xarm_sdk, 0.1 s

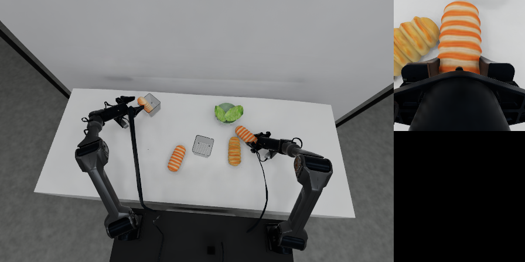R 451 -237 28, 40 50 -77, 77 -64 -1, 49. L 574 389 129, 68 -61 -42, -65 -76 4, 72. Camera 51 44 1047, 39 2 -92, 7 -100 1
right.set_servo_cartesian([451.5, -236.7, 28.1, -179.5, -39.8, 50.2])
right.set_gripper_position(419)
left.set_servo_cartesian([573.7, 388.6, 128.7, 175.0, -65.1, -36.4])
left.set_gripper_position(611)

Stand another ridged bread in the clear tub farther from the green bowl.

right.set_servo_cartesian([452.2, -236.5, 50.0, -179.7, -40.0, 50.5])
right.set_gripper_position(334)
left.set_servo_cartesian([548.9, 390.2, 163.1, 184.4, -63.9, -48.1])
left.set_gripper_position(616)
